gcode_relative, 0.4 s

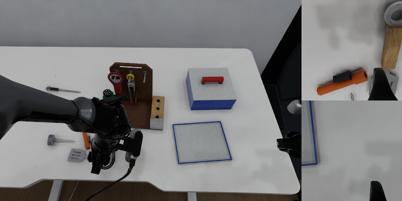R 205 -352 157, 33 0 -94, -1 -100 0, 36. L 210 141 64, 4 33 -94, -99 12 0, 38. Camera 9 -10 634, 56 1 -83, 2 -100 0

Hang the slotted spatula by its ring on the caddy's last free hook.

T1 G91 G1 X0.0 Y0.0 Z0.0 A0.0 B0.0 C0.0 S37.0
T2 G91 G1 X0.4 Y13.6 Z-37.9 A0.3 B0.0 C0.6 S38.0
